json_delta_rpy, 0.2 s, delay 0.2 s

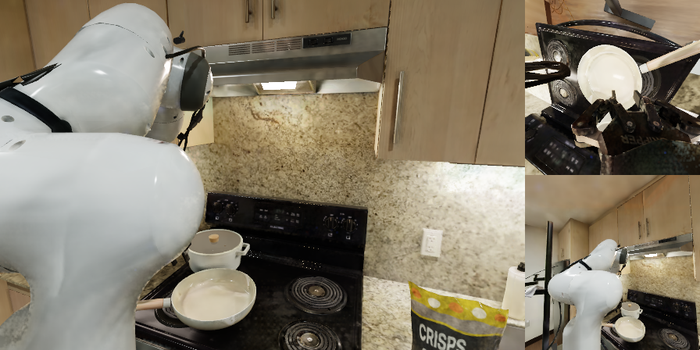R 473 393 173, 16 -33 -93, -34 87 -36, 45. Camera -89 -262 640, 84 50 -21, 51 -86 0

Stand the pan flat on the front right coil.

{"arm": {"position": {"x": -2.4, "y": 9.1, "z": -15.0}, "rotation": {"roll": 0.0, "pitch": -0.2, "yaw": 0.0}}}
